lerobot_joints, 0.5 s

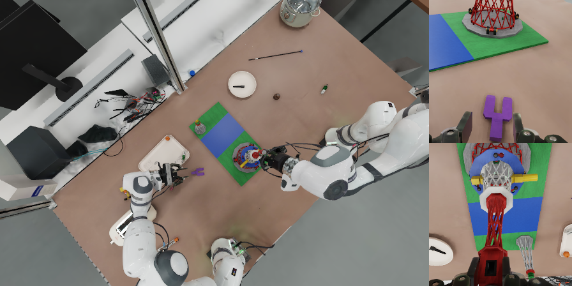R joints 41 -2 28 -110 -31 115 -96, 307 0 383, 50 -1 -87, 2 100 0, 24. L joints 23 39 -26 -103 -28 104 131, 504 364 91, -47 -68 -56, -86 49 12, 43. Camera 409 205 1181, 10 -9 -99, -68 -74 0
{"right_j1.pos": 41.4, "right_j2.pos": -2.4, "right_j3.pos": 27.6, "right_j4.pos": -109.6, "right_j5.pos": -30.9, "right_j6.pos": 114.9, "right_j7.pos": -96.1, "right_grip.pos": 29, "left_j1.pos": 22.8, "left_j2.pos": 38.9, "left_j3.pos": -25.9, "left_j4.pos": -102.9, "left_j5.pos": -28.1, "left_j6.pos": 104.1, "left_j7.pos": 131.2, "left_grip.pos": 51}

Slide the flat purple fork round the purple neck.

{"right_j1.pos": 41.4, "right_j2.pos": -2.4, "right_j3.pos": 27.6, "right_j4.pos": -109.7, "right_j5.pos": -30.9, "right_j6.pos": 114.9, "right_j7.pos": -96.1, "right_grip.pos": 0, "left_j1.pos": 25.3, "left_j2.pos": 44.9, "left_j3.pos": -25.3, "left_j4.pos": -95.8, "left_j5.pos": -24.1, "left_j6.pos": 100.9, "left_j7.pos": 139.5, "left_grip.pos": 51}
